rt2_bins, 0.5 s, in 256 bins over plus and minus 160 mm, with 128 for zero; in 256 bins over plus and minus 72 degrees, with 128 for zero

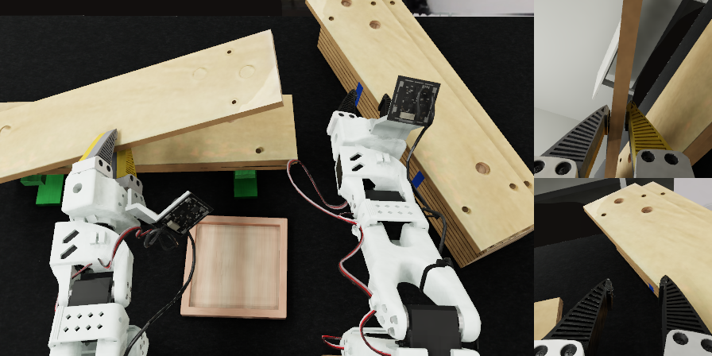R 293 -133 130, 95 -1 -32, -7 -99 -15, 26. L 219 133 147, 99 9 -9, -5 -38 -92, 9. Camera -13 -6 573, 43 -3 -90, 0 -100 3

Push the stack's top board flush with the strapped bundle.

0 128 128 128 128 128 128 197 142 129 135 128 128 129 255
